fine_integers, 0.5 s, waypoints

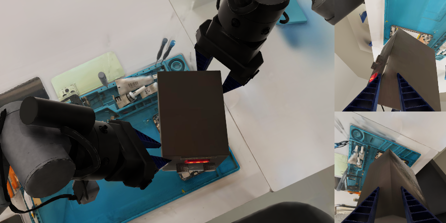R 366 -162 206, -16 30 -94, -90 -44 2, 45. L 283 -24 207, -17 -53 -83, 95 13 -28, 33. Camera 170 14 993, 22 -10 -97, -40 -91 0
36608,-16241,20595,-24904,15568,4506,4455,28266,-2402,20671,17677,21972,-8039,3345

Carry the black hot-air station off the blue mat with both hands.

37098,-21733,21420,-26200,13581,4680,3782,28132,-11523,21906,15783,22407,-7786,2890
